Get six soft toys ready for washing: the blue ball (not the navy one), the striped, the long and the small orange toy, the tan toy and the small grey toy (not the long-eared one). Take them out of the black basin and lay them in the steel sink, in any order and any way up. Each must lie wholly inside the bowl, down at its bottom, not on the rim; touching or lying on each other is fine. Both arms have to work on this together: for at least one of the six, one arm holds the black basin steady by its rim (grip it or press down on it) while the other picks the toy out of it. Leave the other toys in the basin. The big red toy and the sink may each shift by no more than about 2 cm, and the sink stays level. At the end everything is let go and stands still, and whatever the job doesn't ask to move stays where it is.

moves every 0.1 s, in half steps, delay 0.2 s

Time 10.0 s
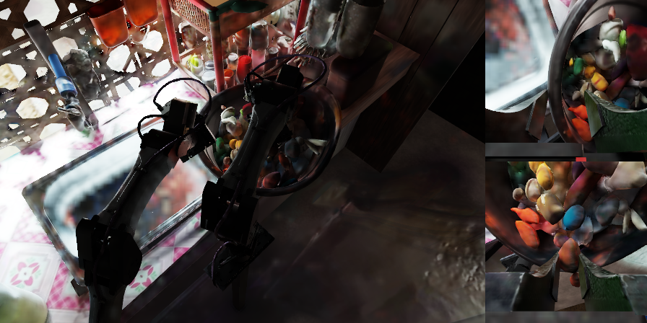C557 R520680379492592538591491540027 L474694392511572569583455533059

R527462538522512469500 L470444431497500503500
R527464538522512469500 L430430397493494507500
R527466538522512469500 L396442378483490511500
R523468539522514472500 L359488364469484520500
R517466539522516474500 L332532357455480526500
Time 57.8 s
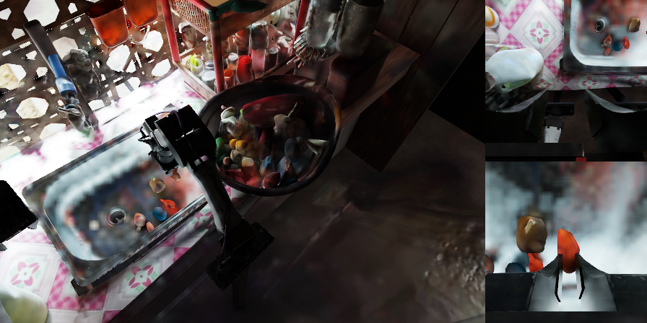C557 R439761406480596519574502567018 L387663312469589532572500570059

R472520557514500508500
R478514551514500508521
R479506547514500508521
R478500545517500508515
R478498545517500508500
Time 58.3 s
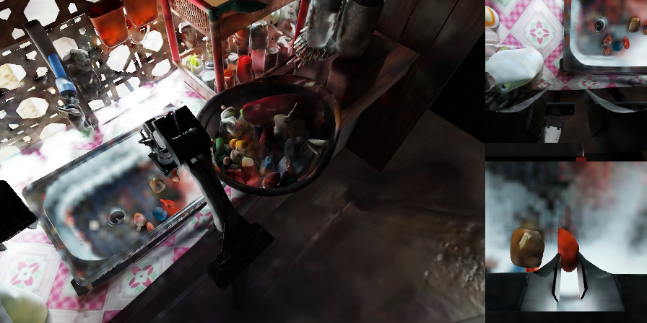C557 R438765408480596519574502567037 L387663312469589532572500570059

R478498545516500510500
R481498545514500508500
R482500538513500507500
R488500530511500506500
R496500518509500503500
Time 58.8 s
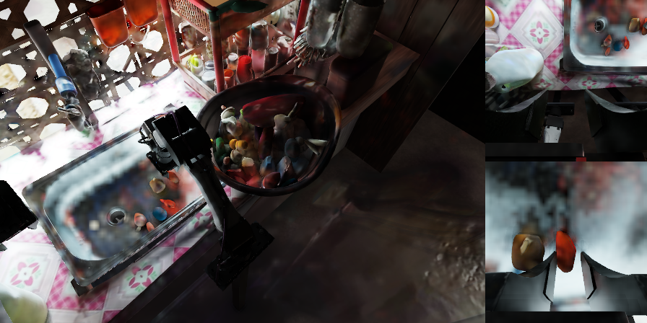C557 R435765411478595522574502567038 L387663312469589532572500570059

R500500511
R506502506
R507504501
R506504497
R504504496
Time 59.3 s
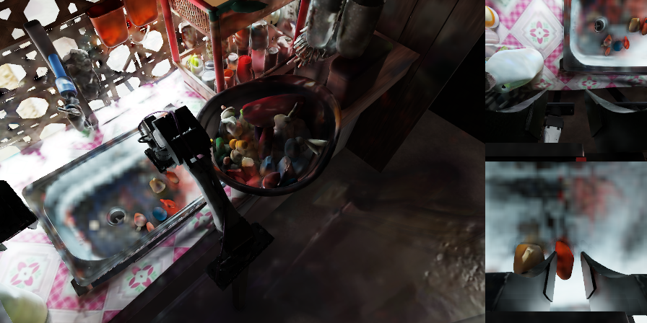C557 R434765414475593526574501567038 L387663312469589532572500570059

R504502496
R504502496
R504502496
R504502496
R504502496
R503502494
